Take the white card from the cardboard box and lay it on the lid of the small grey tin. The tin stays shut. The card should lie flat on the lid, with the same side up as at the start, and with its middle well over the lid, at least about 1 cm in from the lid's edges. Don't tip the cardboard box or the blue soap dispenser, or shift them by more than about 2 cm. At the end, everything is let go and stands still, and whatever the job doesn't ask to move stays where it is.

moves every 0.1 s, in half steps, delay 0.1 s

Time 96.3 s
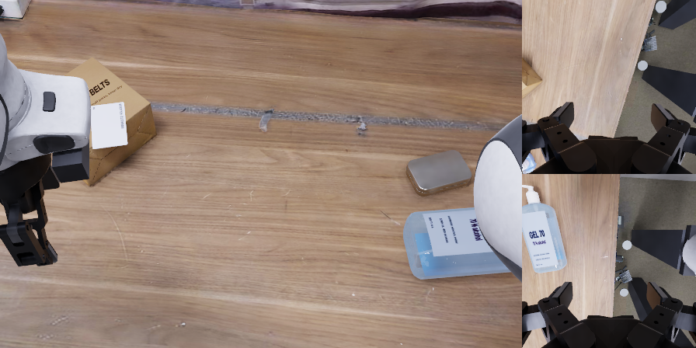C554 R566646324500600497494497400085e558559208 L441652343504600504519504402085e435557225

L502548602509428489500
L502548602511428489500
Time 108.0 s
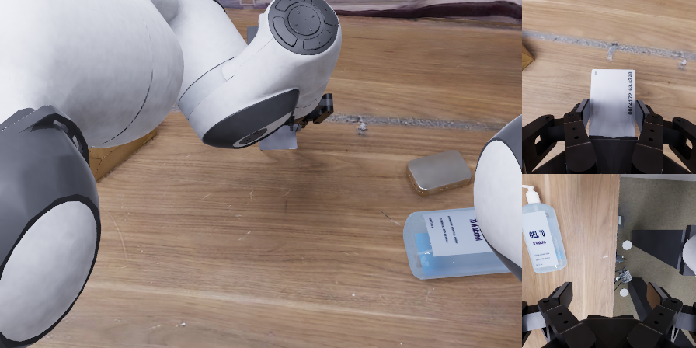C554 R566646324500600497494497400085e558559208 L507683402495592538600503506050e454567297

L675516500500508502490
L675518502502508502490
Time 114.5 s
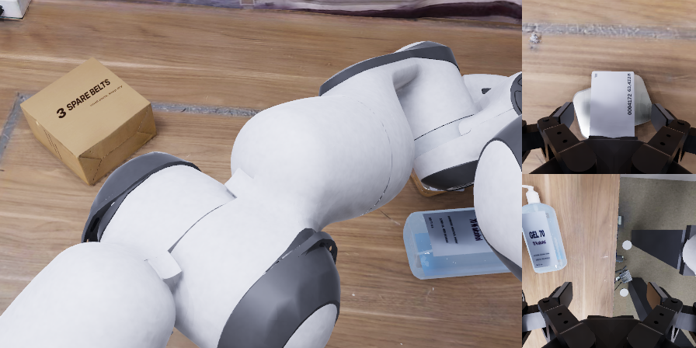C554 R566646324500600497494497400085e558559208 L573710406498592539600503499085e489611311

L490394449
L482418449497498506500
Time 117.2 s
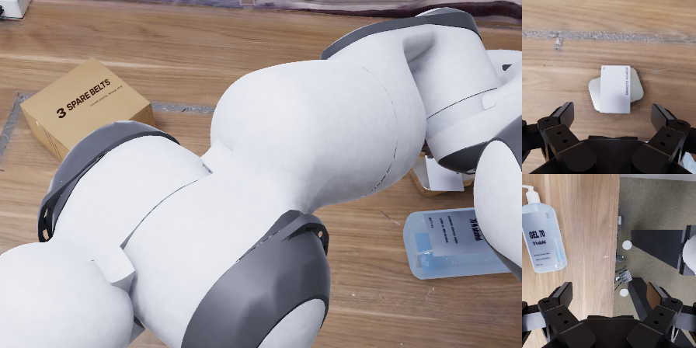C554 R566646324500600497494497400085e558559208 L572694398497592538600504499085e485597306

hold
hold
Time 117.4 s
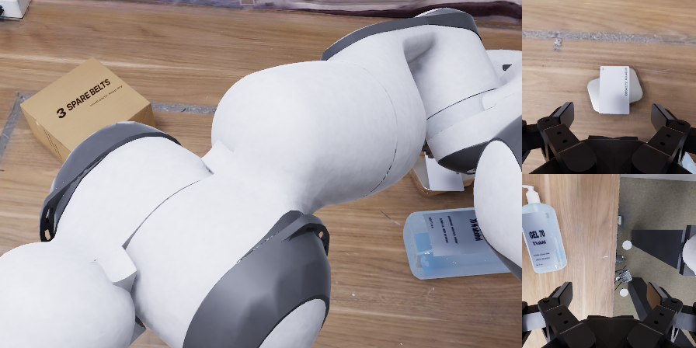C554 R566646324500600497494497400085e558559208 L572694398497592538600504499085e486597306

hold
hold
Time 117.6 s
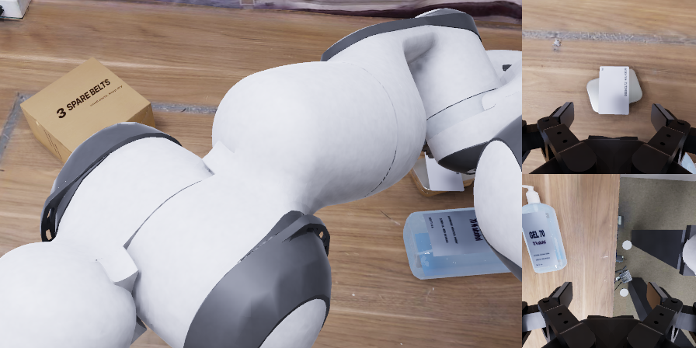C554 R566646324500600497494497400085e558559208 L572694399497592538600504499085e486597306

hold
hold
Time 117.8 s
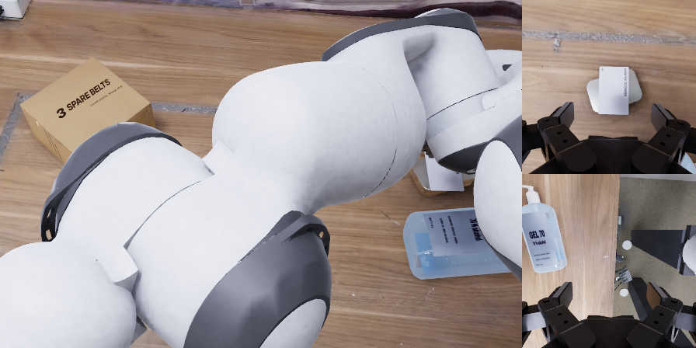C554 R566646324500600497494497400085e558559208 L572694399497592538600504499085e486597306

hold
hold
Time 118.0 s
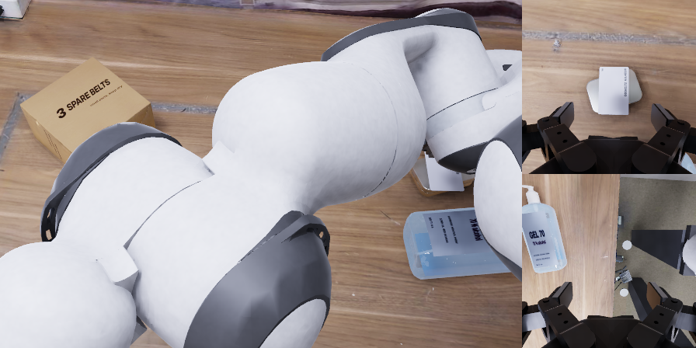C554 R566646324500600497494497400085e558559208 L572694399497592538600504499085e486597306

hold
hold
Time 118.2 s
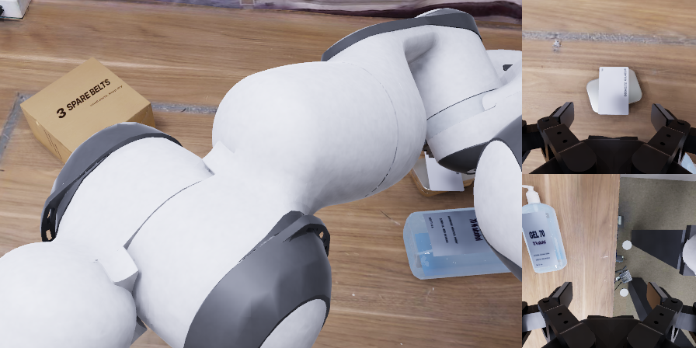C554 R566646324500600497494497400085e558559208 L572694399497592538600504499085e486597306

hold
hold
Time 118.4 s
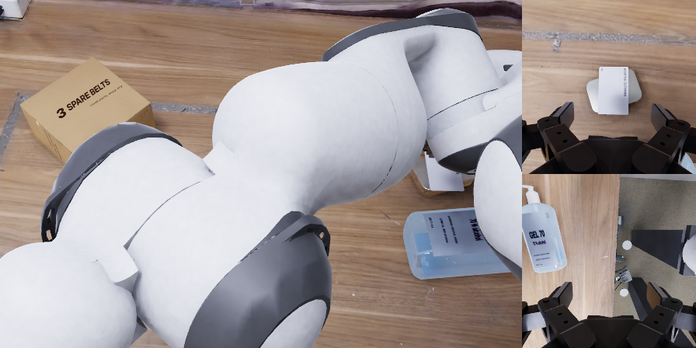C554 R566646324500600497494497400085e558559208 L573694399497592538600504499085e486597306

hold
hold
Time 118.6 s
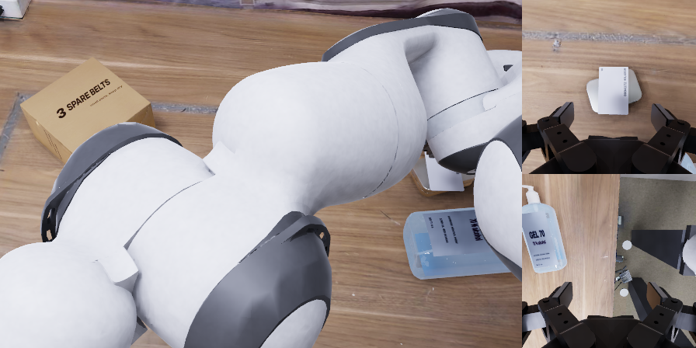C554 R566646324500600497494497400085e558559208 L573694398497592538600504499085e486597306

done
